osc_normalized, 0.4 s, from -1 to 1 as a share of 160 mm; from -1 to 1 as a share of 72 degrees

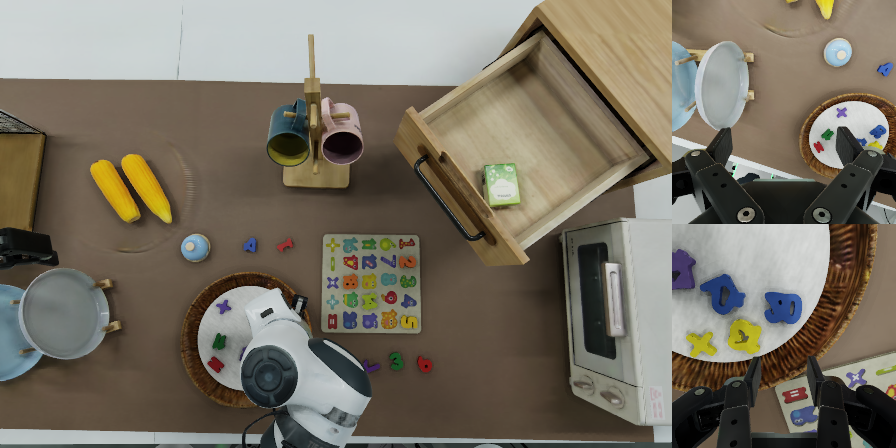R 385 70 71, 5 2 -100, 96 -27 4, 44. L 489 418 355, -10 1 -100, 35 -94 -4, 87. Camera 481 -15 859, 15 0 -99, 1 -100 0

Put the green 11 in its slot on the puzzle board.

[-0.089, 0.282, -0.044, 0.001, 0.021, -0.001, 0.00, 0.000, 0.000, 0.000, 0.000, 0.000, 0.000, -1.00]
